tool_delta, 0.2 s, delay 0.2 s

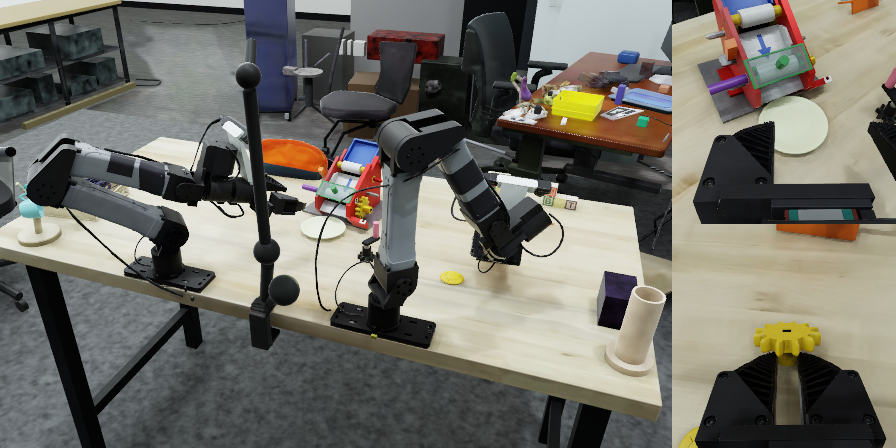R 354 706 1135, 15 57 80, 97 5 -22, 17. L -105 606 1224, 82 31 49, 52 -1 -86, 93. Camera 740, 0 49 87, 100 0 0

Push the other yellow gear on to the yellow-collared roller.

R601450516512483456483 L500500500500500500501
